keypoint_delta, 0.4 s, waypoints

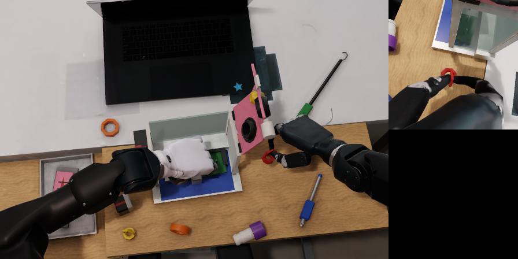R 163 1029 362, -58 80 -13, -34 -9 94, 0, tips 10 98 159, 10 127 172, -5 100 117, -19 108 113, -38 117 111. L 6 1059 315, 4 100 -7, 95 -1 30, 32, tips 10 102 158, 11 158 162, 26 112 111, 34 109 111, 57 108 108. Camera 1117, 0 93 37, 100 0 0

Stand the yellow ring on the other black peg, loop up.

R475495459502503503503502503t500500500i500500500 L482468458521492509538502507t500500500i500499500
